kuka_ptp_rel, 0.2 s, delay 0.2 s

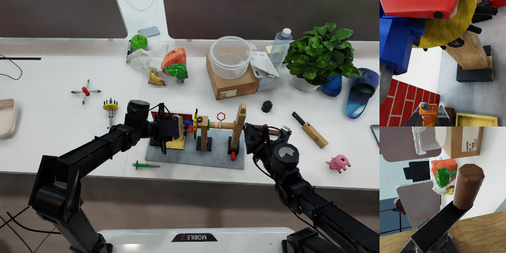R joints 20 66 21 33 -3 95, 343 -171 173, 90 37 -23, -25 2 -97, 22. L joints -20 104 63 -3 39 66, 389 42 106, 30 -78 -56, -89 -1 -46, 13. Camera -20 -14 863, 48 3 -88, -2 -100 -4

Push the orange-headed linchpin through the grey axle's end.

R: GRIP(0.6)
L: PTP_REL {A1 0.02, A2 -0.35, A3 1.56, A4 -2.21, A5 0.54, A6 1.67}
L: GRIP(0.0)
